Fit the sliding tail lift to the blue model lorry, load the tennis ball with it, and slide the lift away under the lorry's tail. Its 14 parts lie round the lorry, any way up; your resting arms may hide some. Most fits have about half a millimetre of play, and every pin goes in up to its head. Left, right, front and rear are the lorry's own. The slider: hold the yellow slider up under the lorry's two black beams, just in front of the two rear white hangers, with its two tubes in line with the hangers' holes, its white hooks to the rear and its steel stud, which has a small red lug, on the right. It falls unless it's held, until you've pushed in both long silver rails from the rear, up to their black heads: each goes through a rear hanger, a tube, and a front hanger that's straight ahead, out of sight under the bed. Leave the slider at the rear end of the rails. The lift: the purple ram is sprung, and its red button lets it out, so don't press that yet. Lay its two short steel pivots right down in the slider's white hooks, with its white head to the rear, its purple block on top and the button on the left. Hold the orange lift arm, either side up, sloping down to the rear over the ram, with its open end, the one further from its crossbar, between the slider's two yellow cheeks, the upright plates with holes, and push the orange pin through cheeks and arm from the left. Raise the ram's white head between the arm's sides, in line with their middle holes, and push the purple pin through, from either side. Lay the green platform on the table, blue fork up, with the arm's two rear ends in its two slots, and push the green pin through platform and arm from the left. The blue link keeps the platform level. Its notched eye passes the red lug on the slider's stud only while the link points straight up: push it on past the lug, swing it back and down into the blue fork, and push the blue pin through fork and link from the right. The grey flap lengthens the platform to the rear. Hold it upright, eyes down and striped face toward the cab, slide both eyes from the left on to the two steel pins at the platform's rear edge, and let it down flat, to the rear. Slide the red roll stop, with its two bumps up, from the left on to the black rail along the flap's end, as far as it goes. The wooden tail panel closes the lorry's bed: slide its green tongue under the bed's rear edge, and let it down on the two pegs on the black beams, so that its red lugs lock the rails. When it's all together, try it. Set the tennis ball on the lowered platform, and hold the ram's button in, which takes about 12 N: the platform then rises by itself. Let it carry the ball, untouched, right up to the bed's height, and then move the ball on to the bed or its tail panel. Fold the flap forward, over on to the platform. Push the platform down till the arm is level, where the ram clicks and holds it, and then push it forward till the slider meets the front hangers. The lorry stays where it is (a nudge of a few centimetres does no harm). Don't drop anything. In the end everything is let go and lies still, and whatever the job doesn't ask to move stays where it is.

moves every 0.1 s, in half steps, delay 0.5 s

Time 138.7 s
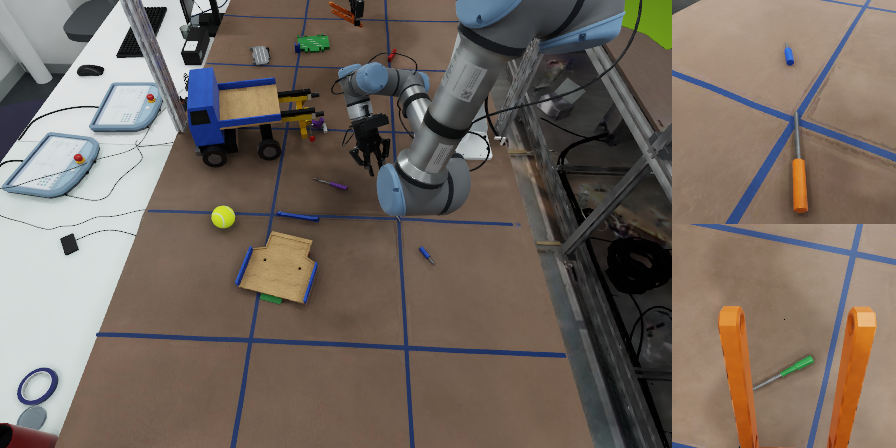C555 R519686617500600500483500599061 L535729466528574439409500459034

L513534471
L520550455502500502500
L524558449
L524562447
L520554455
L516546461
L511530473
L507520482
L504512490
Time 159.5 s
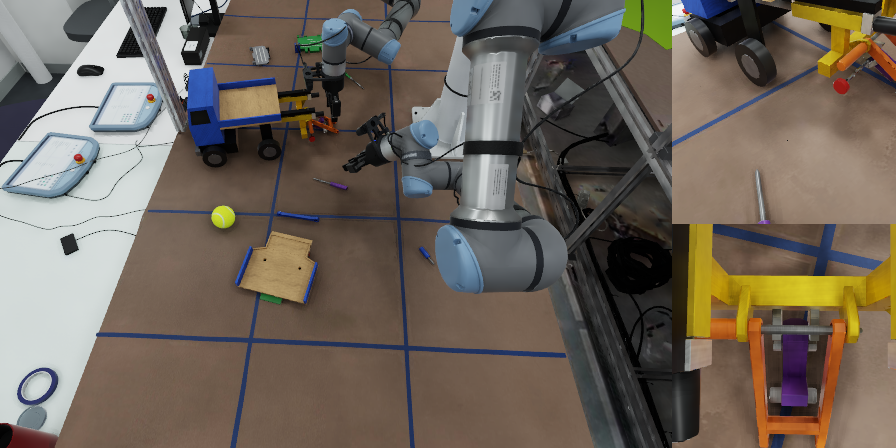C555 R497728535496600501480498598080 L511725470439572532556511582032

L506502490
L504502494
hold
hold
hold
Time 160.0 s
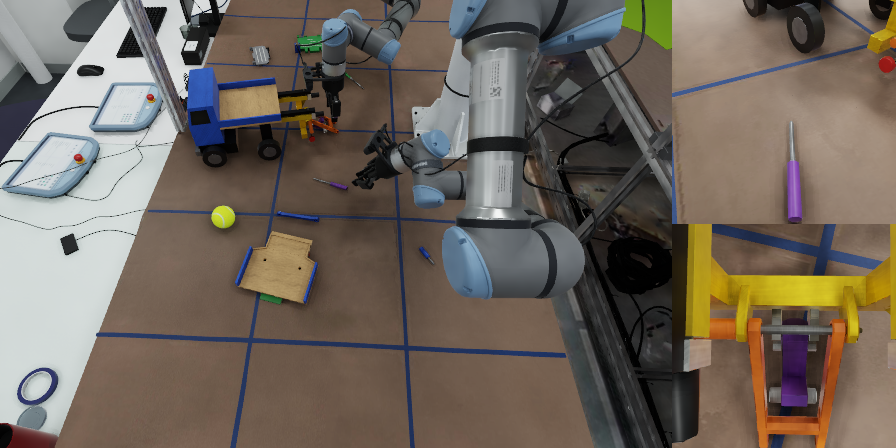C555 R497728535496600501480498598080 L517728460439574527541501591032

hold
hold
hold
L492508502
L486516505
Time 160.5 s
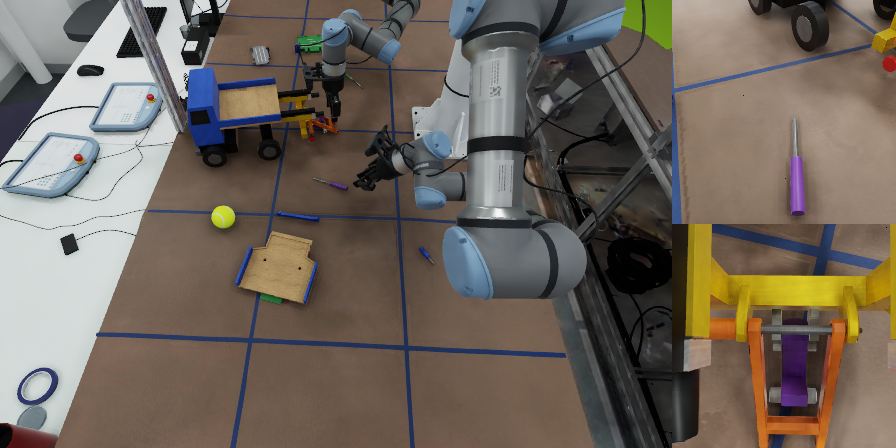C555 R497728535496600501480498598080 L518729458439574527540500592032

L471534511
L455550516
L447556519
L445560521
L451552518
L459542516
L469528511
L478516507
L486506505
